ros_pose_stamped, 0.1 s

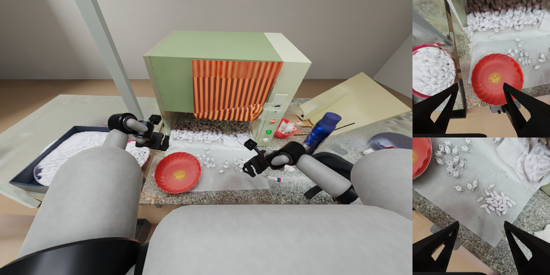R 435 -160 121, 36 28 -89, 62 -79 0, 89. L 481 280 217, 42 -7 -90, -17 -99 0, 89. Base. Camera 64 58 698, 70 0 -72, 0 -100 0
right_pose: {position: {x: 0.4348, y: -0.1595, z: 0.1215}, orientation: {x: -0.919, y: -0.317, z: -0.223, w: 0.077}}
right_gripper: {position: 0.0892}
left_pose: {position: {x: 0.4811, y: 0.2800, z: 0.2172}, orientation: {x: 0.972, y: -0.084, z: 0.218, w: 0.019}}
left_gripper: {position: 0.0890}
base: {forward: 0.0000, left: 0.0000, turn_left: 0.000}

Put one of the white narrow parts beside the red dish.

right_pose: {position: {x: 0.4347, y: -0.1594, z: 0.1215}, orientation: {x: -0.919, y: -0.316, z: -0.222, w: 0.077}}
left_pose: {position: {x: 0.4811, y: 0.2799, z: 0.2172}, orientation: {x: 0.972, y: -0.084, z: 0.219, w: 0.020}}
left_gripper: {position: 0.0897}
base: {forward: 0.0098, left: 0.0000, turn_left: 0.000}
